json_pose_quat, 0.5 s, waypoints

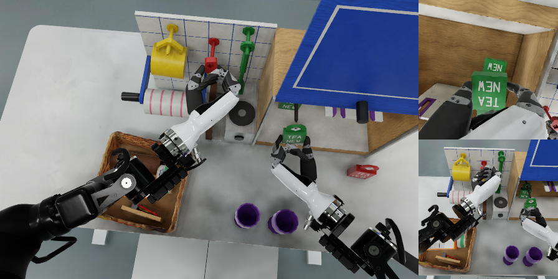R 424 -160 110, 99 -3 -13, 1 98 -18, 45, tips -3 134 203, -1 182 211, -20 118 166, -41 124 160, -62 131 156. L 505 35 219, 98 17 -7, 17 -99 -2, 23, tips 13 121 201, 14 164 216, 27 115 170, 49 119 164, 70 124 158. Camera 176 0 757, 32 3 -95, 13 -99 1
{"right": {"position": [0.424, -0.160, 0.110], "rotation": [0.655, -0.057, 0.750, -0.070], "gripper": 0.045, "thumb": [-0.003, 0.134, 0.203], "index": [-0.001, 0.182, 0.211], "middle": [-0.020, 0.118, 0.166], "ring": [-0.041, 0.124, 0.160], "little": [-0.062, 0.131, 0.156]}, "left": {"position": [0.505, 0.035, 0.219], "rotation": [0.063, -0.730, -0.055, -0.678], "gripper": 0.023, "thumb": [0.013, 0.121, 0.201], "index": [0.014, 0.164, 0.216], "middle": [0.027, 0.115, 0.170], "ring": [0.049, 0.119, 0.164], "little": [0.070, 0.124, 0.158]}}

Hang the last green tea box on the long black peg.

{"right": {"rotation": [0.656, -0.058, 0.750, -0.069], "gripper": 0.000, "middle": [-0.019, 0.118, 0.166]}, "left": {"position": [0.519, 0.036, 0.217], "rotation": [0.065, -0.733, -0.047, -0.676], "gripper": 0.000}}
